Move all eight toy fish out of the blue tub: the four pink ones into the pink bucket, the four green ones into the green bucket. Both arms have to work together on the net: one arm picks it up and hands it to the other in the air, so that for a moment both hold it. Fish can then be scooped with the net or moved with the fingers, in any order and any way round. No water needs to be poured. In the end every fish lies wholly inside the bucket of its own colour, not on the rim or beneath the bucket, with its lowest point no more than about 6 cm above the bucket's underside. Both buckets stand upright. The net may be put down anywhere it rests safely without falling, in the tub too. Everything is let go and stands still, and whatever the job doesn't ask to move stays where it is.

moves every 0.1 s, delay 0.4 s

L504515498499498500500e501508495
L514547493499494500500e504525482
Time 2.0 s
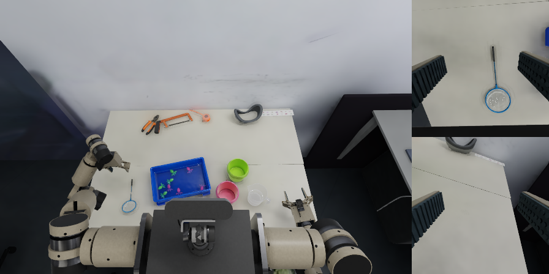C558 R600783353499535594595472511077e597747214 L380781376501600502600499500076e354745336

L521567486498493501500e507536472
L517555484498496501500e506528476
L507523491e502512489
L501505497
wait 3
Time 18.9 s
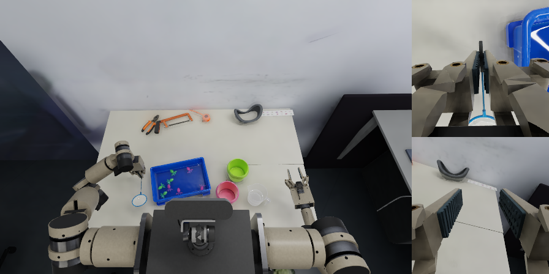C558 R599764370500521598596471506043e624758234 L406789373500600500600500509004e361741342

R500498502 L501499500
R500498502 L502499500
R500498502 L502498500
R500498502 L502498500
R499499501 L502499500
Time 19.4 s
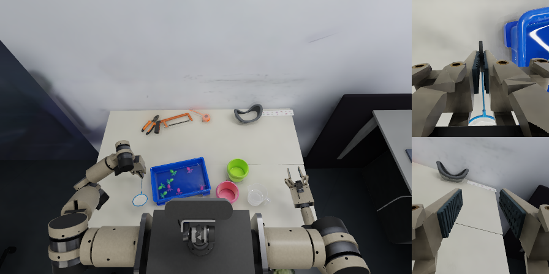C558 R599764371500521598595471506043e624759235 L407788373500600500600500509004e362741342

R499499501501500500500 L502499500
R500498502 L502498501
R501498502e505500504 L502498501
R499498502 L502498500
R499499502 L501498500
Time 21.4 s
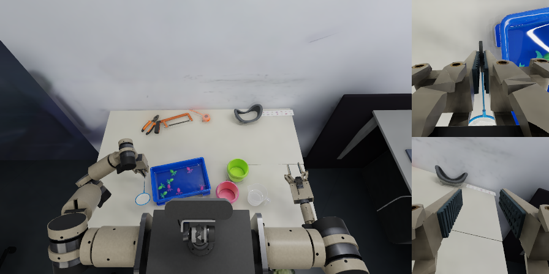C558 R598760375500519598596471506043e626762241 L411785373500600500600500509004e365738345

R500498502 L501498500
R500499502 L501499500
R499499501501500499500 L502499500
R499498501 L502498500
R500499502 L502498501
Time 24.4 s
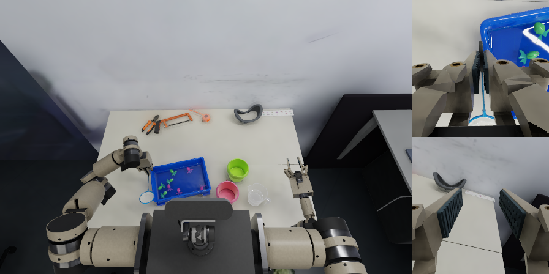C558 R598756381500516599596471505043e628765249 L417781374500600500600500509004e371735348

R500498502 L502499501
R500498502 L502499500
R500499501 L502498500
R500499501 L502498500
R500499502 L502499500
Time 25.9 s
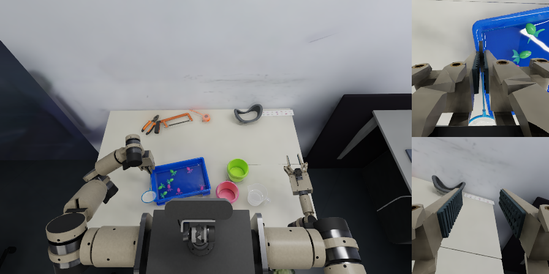C558 R598754384500514599595471504043e628766253 L420779374500600500600500509004e373734349

L502498500
R500499501 L502498500
R499499502 L502499501
R499499502 L502499501
R500499502 L502498500
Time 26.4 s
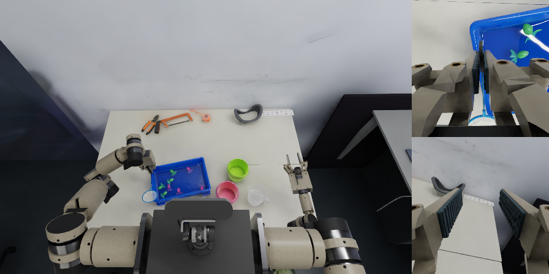C558 R597753385500513599595470504043e628767255 L421778374500600500600500509004e374733349

R500498502 L502498500
R500498501501500499500 L502499500
R499499501 L501499500
R500499502 L501498500
R500498502 L502498500
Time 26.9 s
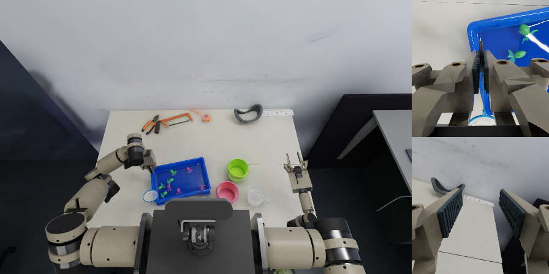C558 R597753386500513599596471504043e628767256 L422777375500600500600500509004e375733350

R499499502 L502498500
R499499502 L502499500
R500499501 L502499500
R500499501 L501499500
L501499500
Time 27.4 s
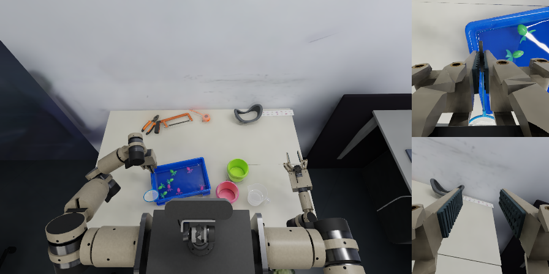C558 R597752387500512599595470503043e628768257 L423777375500600500600500509004e376732350

hold
hold
hold
L504500501500499499500e502500500
L515500504500494498500e510498502
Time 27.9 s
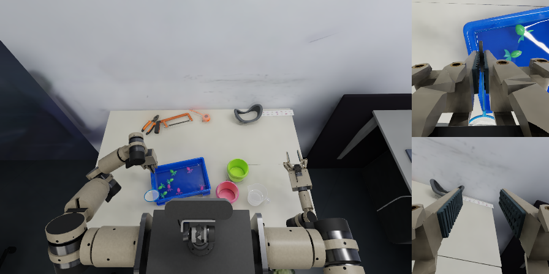C558 R597752388500512599595470503043e628768258 L424776375500600500600500509004e377732350

L530500507499488498500e522494504
L541500508499484498500e531491505
L549499508499481497500e537489504
L554498508499480497500e541486502
L555498506499479498500e544483500
L552497504500479499500e543482497
L546496502500481500500e539482495
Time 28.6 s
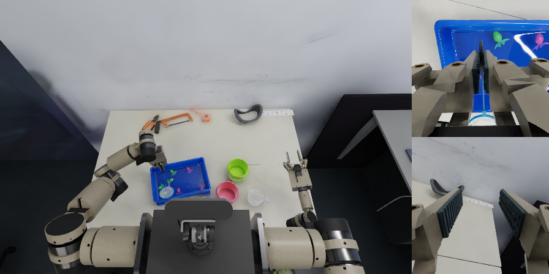C558 R597752388500512599595470503043e628768258 L439776378504600499595497530004e388729352

L539496501501485500500e533484494
L529497500501488500500e524488495
L515498499500493500500e513493497
L505499500e504498499
hold
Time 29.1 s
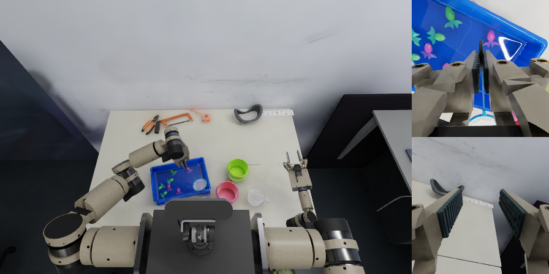C558 R597752388500512599595470503043e628768258 L466775380506600501577494564004e409721351

hold
hold
hold
R498501502500500502500e497502502
R491506508498500507500e490507511
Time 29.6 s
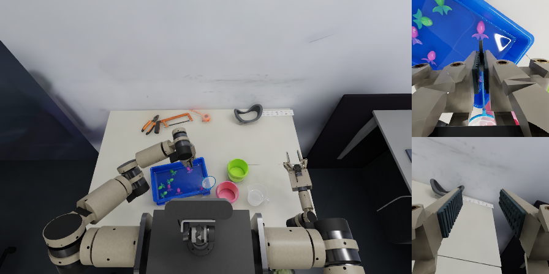C558 R597752388500512599595470503043e627769259 L472775380506600502571494571004e415717350

R479513514494500513500e483513524
R464516519492499517500e476515537
R447515520490496518500e471514545
R431513518488493518500e466511552
R420507513488489515500e465505554
R414502506488486511500e464500554
R418496499490486507500e467494549
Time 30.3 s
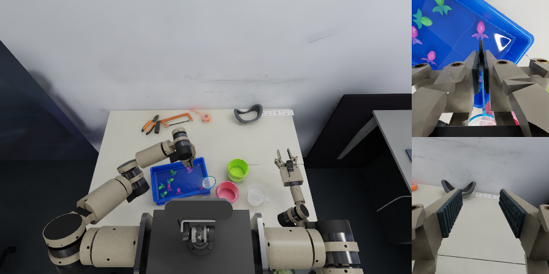C558 R585758394495522597599492507043e619773271 L472775380506600502571494571004e415717350

R428494493491487504500e471491543
R447494490494489501500e478491531
R468495493497493500500e487494518
R489498498e495497507
hold
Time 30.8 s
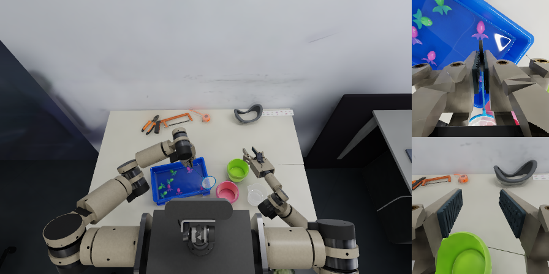C558 R546762398470539587595516525043e603775296 L472775380506600502571494571004e415717350

hold
hold
hold
R492502498498498500500e495498505
R471508493493494497500e482493516
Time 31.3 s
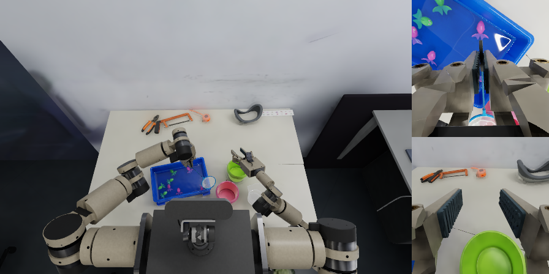C558 R530761395461544581592518535043e596771306 L472775380506600502571494570004e415717350

R447513484488489493500e465485529
R432511471487484490500e455476534
R429508458487480486500e450468534
R438503450489478482500e448463530
R454499449492479480500e452462522
R471496458495484483500e463468514
R485497474497490489500e478479507
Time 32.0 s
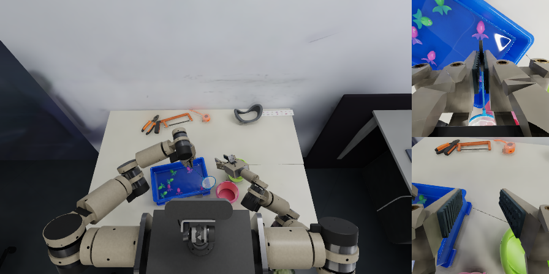C558 R506767385454564561586515549043e581764317 L472775380506600502571494570004e415717350

R494498492500496497500e493493502
hold
hold
hold
hold
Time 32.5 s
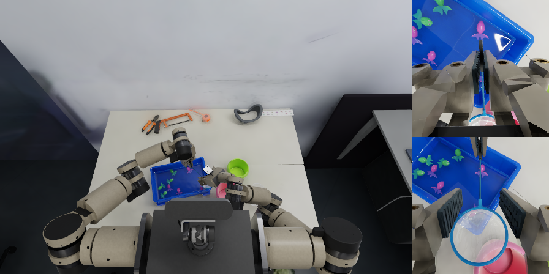C558 R488767364460583540571500571043e562749326 L472775380506600502571494570004e415717350

R499503502500500500472
R498506503500501500472
R498506503500500500481e509495510
R498505502e511492513
R499505504
R498505503
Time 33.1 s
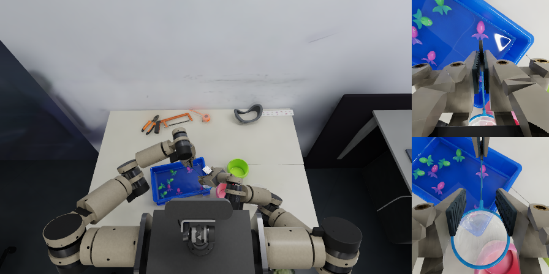C558 R488768365460583540571500571026e563749326 L472775380506600502571494570004e415717350

R498504502
R499504502e506494508
R499504502e507493510
R500503503
R499502501
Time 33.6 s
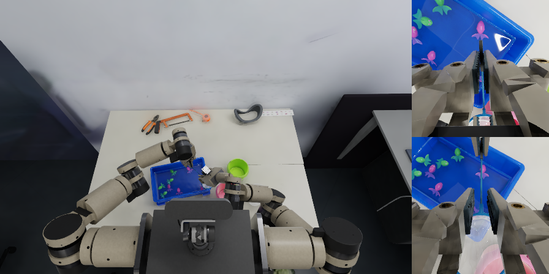C558 R486771366460583540570500571015e566748329 L472775380506600502571494570004e415717350

R499502501
R499502501
R499502501e503495505
R499502501e503495506
R500502502
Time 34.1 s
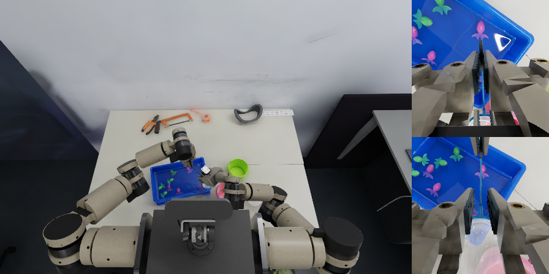C558 R486772367460583540570500571015e568746331 L472775380506600502571494570004e415717350

R500502501
R499502501
R499502501
R499502501
R499502501
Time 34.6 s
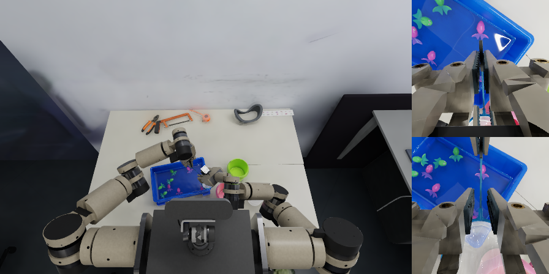C558 R485774368460583540570500571015e569745333 L472775380506600502571494570004e415717350

R500502501
R500502501
R499502500e501496504
R499501500500501499486e501496504
R501500501500501499486
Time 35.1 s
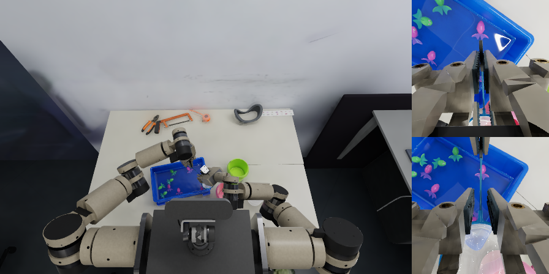C558 R485775368460583540570500571015e569745333 L472775380506600502571494570004e415717350

R500500500500500500494
hold
hold
hold
hold
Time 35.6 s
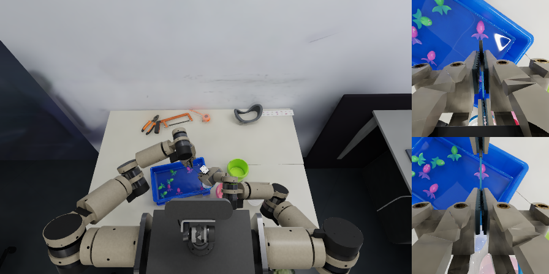C558 R485775368461583540571500570002e569744333 L472775380506600502571494570004e415717350

hold
hold
hold
L500500500500500500527
L500500500500500500527
L500500500500500500519
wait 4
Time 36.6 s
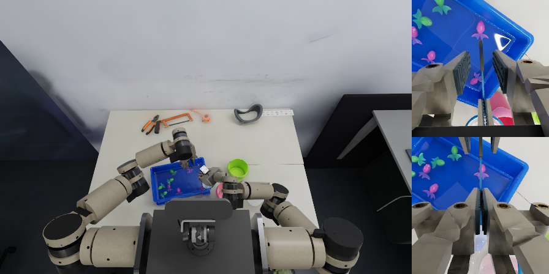C558 R485775368461583540571500571002e569744333 L472775380506600502571494570028e415717350

L500495500
L500491500
L500487500
L499484499
L499483500502504498500
L500483500503508495500
L500491500501505497500
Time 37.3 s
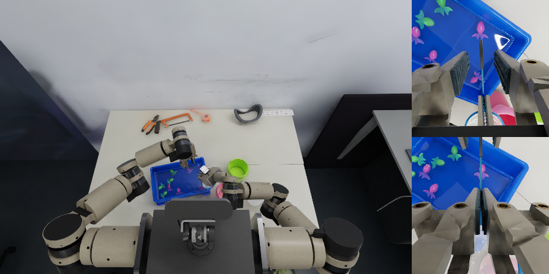C558 R485775368461583540571500571002e569744333 L472772380506600502571494570030e415716350

Le502503498
Le503504498
hold
hold
hold
